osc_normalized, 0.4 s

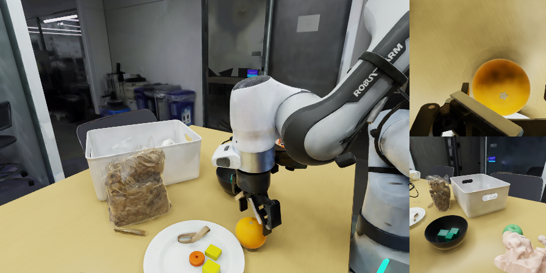R 278 129 63, -7 -12 -99, -81 59 -2, 88. Camera 180 581 451, 43 -83 -35, -89 -46 0

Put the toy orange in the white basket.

[-0.002, -0.004, -0.161, 0.009, 0.000, -0.005, -1.00]
